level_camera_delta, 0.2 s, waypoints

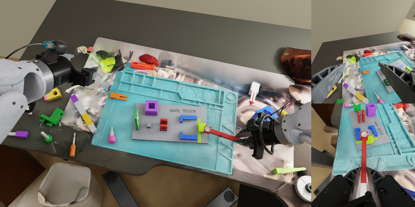R 257 738 272, -53 83 17, 31 1 95, 12. L -190 524 404, 34 60 72, 90 2 -44, 83. Camera 790, 0 88 48, 100 0 0

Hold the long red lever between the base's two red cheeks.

R464492512501493500488
